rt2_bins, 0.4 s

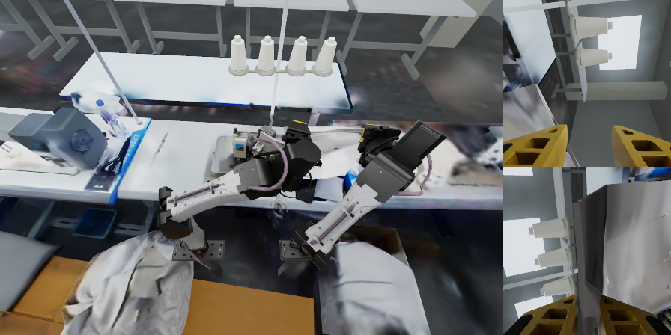R 212 -314 486, 91 -12 -39, -38 5 -92, 9. L 220 -113 487, 97 -23 -10, 8 -11 99, 29. Camera -190 21 929, 54 -2 -84, -1 -100 2

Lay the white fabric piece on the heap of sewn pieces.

0 113 94 136 112 112 120 255 122 145 132 128 128 128 174
